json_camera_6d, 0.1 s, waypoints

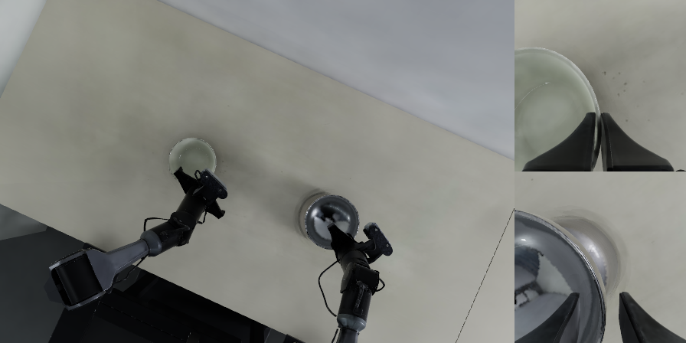R 222 180 1194, 5 -20 98, 55 82 13, 29. L -131 21 1256, 19 -49 85, 66 70 26, 4. Camera 1327, 0 -3 -100
{"right": {"position": [0.222, 0.180, 1.194], "rotation": [0.833, -0.533, -0.151, 0.551, 0.824, 0.135], "gripper": 0.029}, "left": {"position": [-0.131, 0.021, 1.256], "rotation": [0.727, -0.510, -0.461, 0.660, 0.704, 0.262], "gripper": 0.004}}

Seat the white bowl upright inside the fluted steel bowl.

{"right": {"position": [0.222, 0.180, 1.194], "rotation": [0.830, -0.537, -0.147, 0.555, 0.822, 0.127], "gripper": 0.030}, "left": {"position": [-0.132, 0.019, 1.237], "rotation": [0.719, -0.515, -0.467, 0.668, 0.697, 0.261], "gripper": 0.000}}
